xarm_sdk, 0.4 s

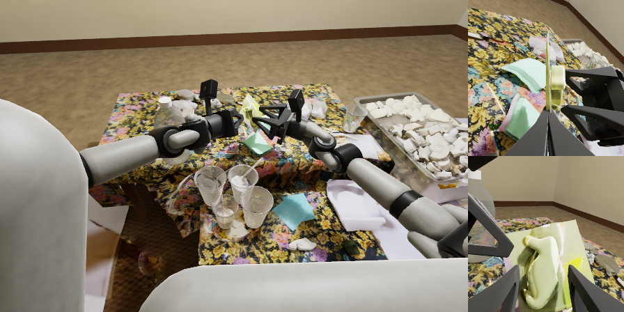R 598 -36 239, 49 87 5, 86 -50 13, 44. L 578 19 243, 69 -67 -27, -48 -70 52, 0. Base. Camera 64 57 631, 69 -3 -72, -3 -100 1
right.set_servo_cartesian([597.7, -36.4, 239.1, 69.0, -81.7, 171.3])
right.set_gripper_position(416)
left.set_servo_cartesian([577.8, 18.9, 243.1, 117.7, -54.0, 22.5])
left.set_gripper_position(0)
base.move(0.0, 0.0, 0.0)

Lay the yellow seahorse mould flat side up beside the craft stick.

right.set_servo_cartesian([573.7, -72.0, 232.6, 97.1, -82.3, 143.8])
right.set_gripper_position(420)
left.set_servo_cartesian([580.0, 12.0, 244.3, 124.4, -60.9, 14.1])
